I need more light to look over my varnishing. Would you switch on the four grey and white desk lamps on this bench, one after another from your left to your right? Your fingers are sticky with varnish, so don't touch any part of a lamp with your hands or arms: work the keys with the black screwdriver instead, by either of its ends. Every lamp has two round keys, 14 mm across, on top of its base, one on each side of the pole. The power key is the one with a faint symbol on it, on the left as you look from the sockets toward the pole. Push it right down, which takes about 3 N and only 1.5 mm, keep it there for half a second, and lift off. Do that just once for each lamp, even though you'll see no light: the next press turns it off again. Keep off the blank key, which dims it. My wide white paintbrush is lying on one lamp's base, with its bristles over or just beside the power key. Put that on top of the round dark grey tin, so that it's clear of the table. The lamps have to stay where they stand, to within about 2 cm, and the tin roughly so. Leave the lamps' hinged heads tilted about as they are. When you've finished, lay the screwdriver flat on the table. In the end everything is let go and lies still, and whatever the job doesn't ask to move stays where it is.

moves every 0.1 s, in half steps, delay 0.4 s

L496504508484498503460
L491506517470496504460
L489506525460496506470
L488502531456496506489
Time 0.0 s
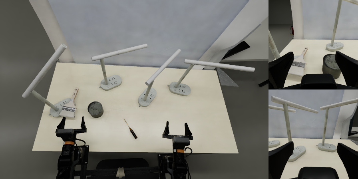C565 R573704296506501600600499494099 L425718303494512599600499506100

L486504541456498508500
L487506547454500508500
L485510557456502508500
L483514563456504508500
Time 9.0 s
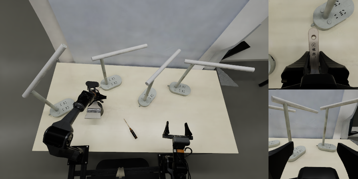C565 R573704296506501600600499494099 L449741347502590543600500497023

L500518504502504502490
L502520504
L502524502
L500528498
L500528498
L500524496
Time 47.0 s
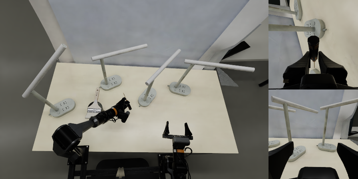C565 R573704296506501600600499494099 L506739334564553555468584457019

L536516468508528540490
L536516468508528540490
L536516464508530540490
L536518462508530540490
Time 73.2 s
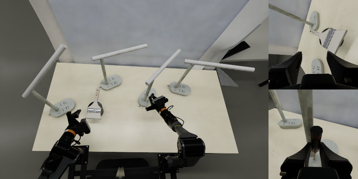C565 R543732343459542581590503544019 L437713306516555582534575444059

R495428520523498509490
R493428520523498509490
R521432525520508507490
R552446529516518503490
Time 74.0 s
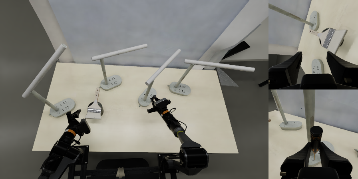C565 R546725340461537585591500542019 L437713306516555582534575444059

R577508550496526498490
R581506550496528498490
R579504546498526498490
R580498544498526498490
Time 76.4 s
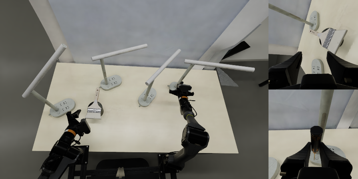C565 R595728368510540591599499490019 L437713306516555582534575444059

R506494508
R504496506
R502498502
hold
hold
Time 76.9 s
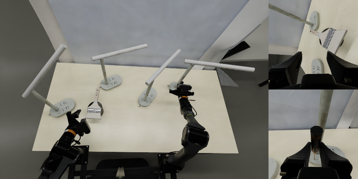C565 R596728369510540591599499489019 L437713306516555582534575444059

hold
hold
hold
hold
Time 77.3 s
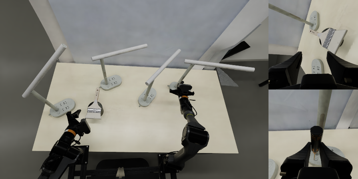C565 R596728369511539591599499489019 L437713306516555582534575444059

R504504506
R509510510
R511512513498502502490
R511514513
R507510510
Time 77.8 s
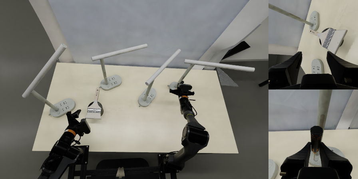C565 R596727369511539592599499489019 L437713306516555582534575444059

R504506504
hold
hold
hold
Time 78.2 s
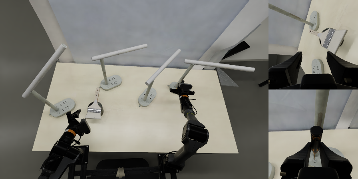C565 R598729371511539591599500488019 L437713306516555582534575444059

R498506502
R500512504
R500514502496500500490
R498510502
R498508500
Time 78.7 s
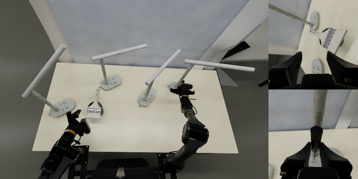C565 R599730372512539591599500487019 L437713306516555582534575444059

R500516498496500500490
R498518498
R498516498
R498514498
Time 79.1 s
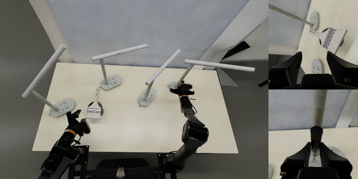C565 R599731372511540591599500487019 L437713306516555582534575444059

R498514496
R498516496
R498514496
R498514496
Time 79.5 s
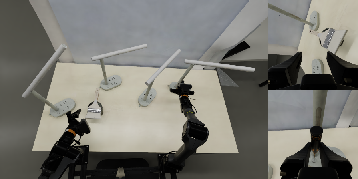C565 R599732372511540591599500488019 L437713306516555582534575444059

R498514496
R498512496
R498512496
R498510496
R500508496
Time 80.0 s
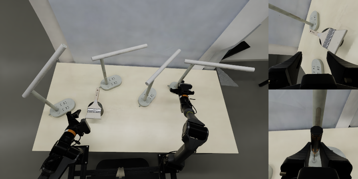C565 R599732372511540591599500487019 L437713306516555582534575444059

R500508496
R500508496
R500508498
R500506498
R500506498
R500506498
R500506498
R500506498
R500506498
R500506498
R500504498
R500504498
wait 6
R495456488508500498490
R493408476516500495490
R493414480516500495490
R494422496518498495490
R497428510520498497490
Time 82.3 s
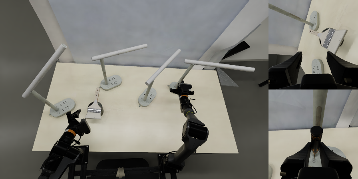C565 R599732372511540591599500488019 L437713306516555582534575444059

R497432514520498497490
R497432516522496497490
R497432516522496497490
R488448495507494488490
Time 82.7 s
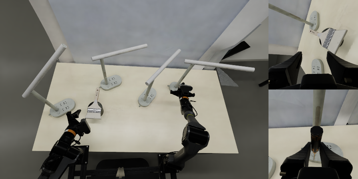C565 R598730367513543589599499486019 L437713306516555582534575444059

R483472473491492478490
R480504461475490473490
R480532457464490472490
R484544457460490472490
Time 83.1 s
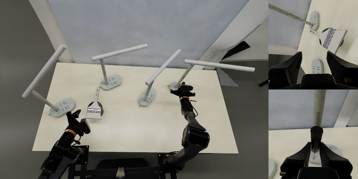C565 R598726367513540591599499487019 L437713306516555582534575444059

R486544459460488470490
R488540459460488472490
R488538459460486472490
R490534456461486474490
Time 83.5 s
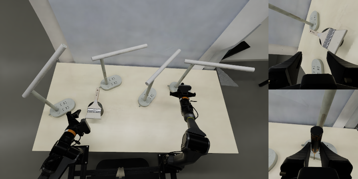C565 R596725363514546588599487491019 L437713306516555582534575444059

R492530458461484474490
R494524460463484474490
R494520462463484476490
R494518462463484478490
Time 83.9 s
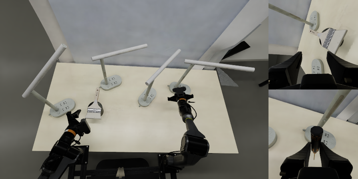C565 R593733354516565575595470505020 L437713306516555582534575444059

R496518460463482478490
R496518460461480480490
R496520460461480480490
R496522462461480482490
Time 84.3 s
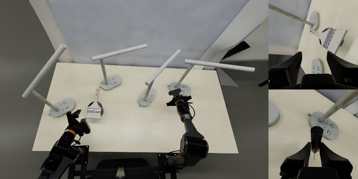C565 R592738347520578560589461522020 L437713306516555582534575444059

R496526462459482484490
R496532462457482486490
R494534460455482486490
R494536458455482486490
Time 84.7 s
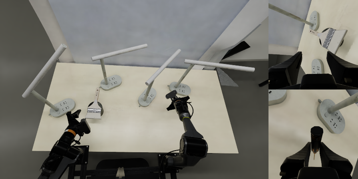C565 R591741339523586545580457541020 L437713306516555582534575444059

R492534456455482486490
R494532454455480486490
R497530452455480486490
R497526450455480484490
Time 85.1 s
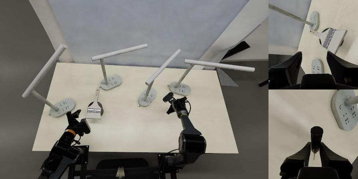C565 R590745334526592529573461556020 L437713306516555582534575444059

R499524448455480484490
R499524450455480484490
R501524450455480484490
R503538452455482484490
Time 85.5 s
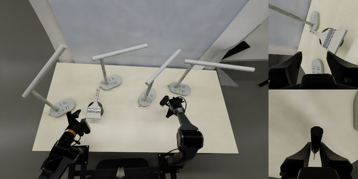C565 R588750325530595509563473573020 L437713306516555582534575444059

R503552452455482486490
R504550468469488490490
R505544482482494495490
R505534490490498497490
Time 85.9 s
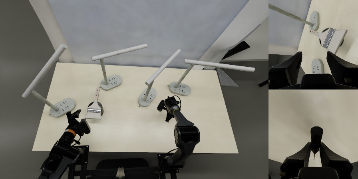C565 R588754317537592490552488584020 L437713306516555582534575444059

R506530492494498498490
R506524492
R504520492
R503514490
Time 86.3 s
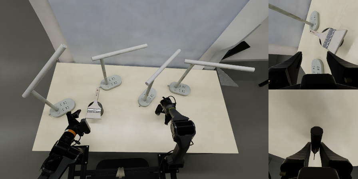C565 R587761313542589480546498589020 L437713306516555582534575444059

R505512490
R505508490494500498525
R503508490494500498525
R503508490494500498519
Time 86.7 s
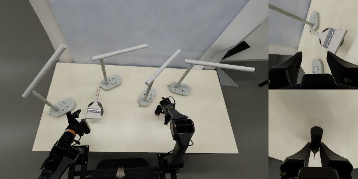C565 R587764314542589480545498589020 L437713306516555582534575444059

R505508490
R504506492
R504504494
R504500494
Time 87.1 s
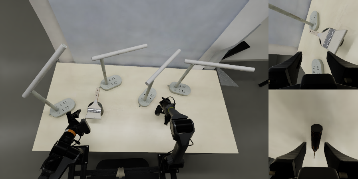C565 R587764314542589480545498589042 L437713306516555582534575444059

R502478494
R502454496
R494416504510498499517
R487388517524496501517
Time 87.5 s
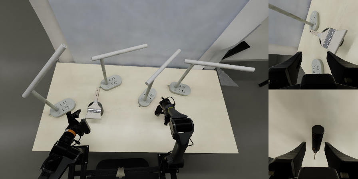C565 R588765313542588479545499589043 L437713306516555582534575444059

R479372517532494502508
R475370511534492502500
R480412505522494503500
R486454503512496503500
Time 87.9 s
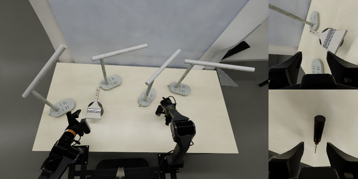C565 R588757312544588480545498589055 L437713306516555582534575444059

R490484503
R492492504
R492492504
R492492504
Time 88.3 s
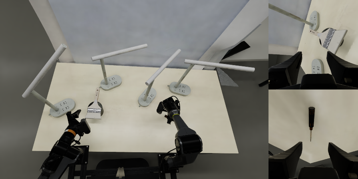C565 R586740314544590496541484590059 L437713306516555582534575444059

R494494502
R496496502
R498496504
R498498502
hold
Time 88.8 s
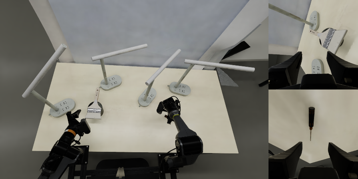C565 R585739314544590497541483590059 L437713306516555582534575444059

hold
hold
hold
hold
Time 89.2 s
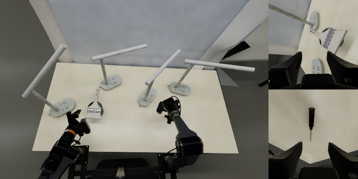C565 R585739314543590497541483590059 L437713306516555582534575444059

hold
hold
hold
hold
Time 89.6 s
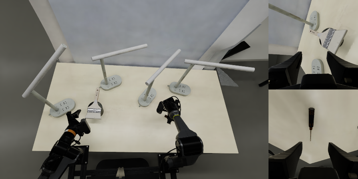C565 R585739314543590497541483590059 L437713306516555582534575444059

hold
hold
hold
hold
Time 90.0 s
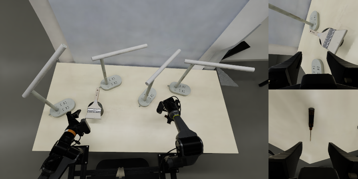C565 R585739314543590498541483590059 L437713306516555582534575444059

done
